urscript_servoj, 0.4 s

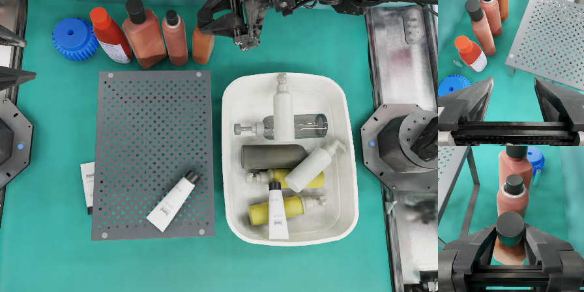R joints -42 14 24 -90 -39 61, 229 -10 148, -6 88 -48, 99 10 5, 28. L joints 20 -58 47 1 54 -2, 79 259 277, 26 -67 -69, -93 -36 0, 49. Camera -127 -8 691, 18 -5 -98, 0 -100 5
servoj([-0.7307, 0.2375, 0.4117, -1.5731, -0.6851, 1.0707]) # right
rq_move(144) # right
servoj([0.3447, -1.0057, 0.8199, 0.0151, 0.9426, -0.0297]) # left
rq_move(63) # left

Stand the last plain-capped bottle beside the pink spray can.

servoj([-0.7288, 0.2659, 0.4313, -1.5625, -0.6806, 1.0622]) # right
rq_move(255) # right
rq_move(62) # left
